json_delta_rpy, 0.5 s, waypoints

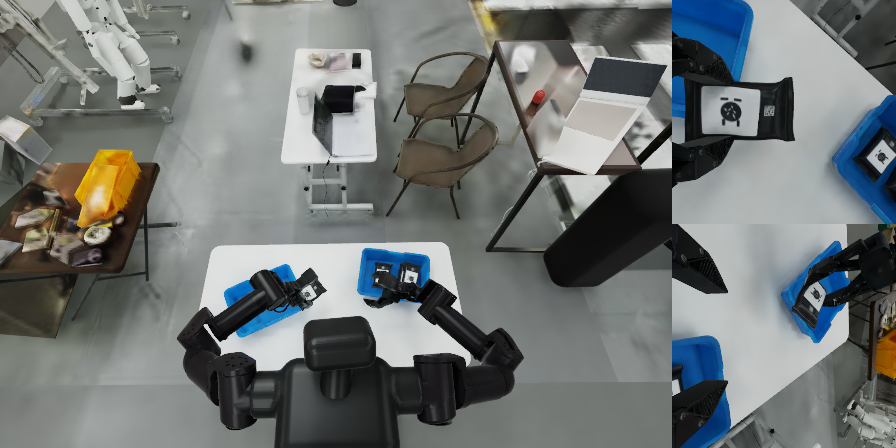R 444 -123 211, 36 66 -66, 92 -35 15, 96. L 434 134 158, 30 -22 -93, -79 -60 -12, 58. Camera -114 -18 1574, 54 1 -84, -1 -100 -2

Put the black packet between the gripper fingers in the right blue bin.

{"right": {"position": {"x": -14.3, "y": 54.9, "z": 30.6}, "rotation": {"roll": -2.1, "pitch": -3.0, "yaw": 20.9}}, "left": {"position": {"x": 5.4, "y": -95.0, "z": 27.7}, "rotation": {"roll": 3.5, "pitch": -3.6, "yaw": -32.8}, "grip": 0.40}}
